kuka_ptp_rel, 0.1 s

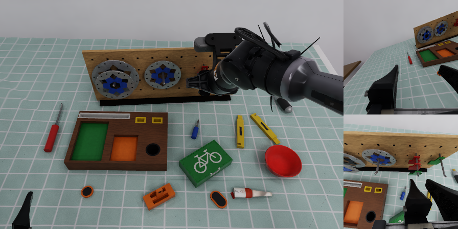R joints 32 110 -87 -23 37 39, 462 -76 140, 62 8 -78, 12 -99 -1, 34. L joints -7 -1 1 22 19 -4, 177 314 151, 96 7 -25, -2 -95 -32, 100. Camera 34 32 551, 63 -2 -78, 0 -100 3

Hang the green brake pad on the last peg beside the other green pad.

R: PTP_REL {A1 0.06, A2 0.36, A3 -0.43, A4 -0.21, A5 -0.10, A6 0.28}
R: GRIP(33.3)
